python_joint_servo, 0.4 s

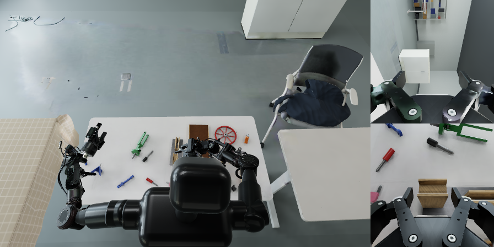R joints 62 -6 4 49 -126 4 38, 384 53 75, 4 77 -64, 100 -6 -1, 67. L joints 0 47 -88 -66 33 -37 -15, 465 455 281, 95 -31 0, 0 0 100, 88. Camera -134 13 1267, 54 -1 -84, 1 -100 2
right.servo_j([1.082, -0.098, 0.066, 0.856, -2.197, 0.068, 0.665])
right.gripper.move(0.067)
left.servo_j([0.000, 0.820, -1.538, -1.159, 0.582, -0.650, -0.259])
left.gripper.move(0.088)

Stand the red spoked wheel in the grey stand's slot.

right.servo_j([1.098, -0.073, 0.023, 0.826, -2.168, 0.049, 0.654])
right.gripper.move(0.066)
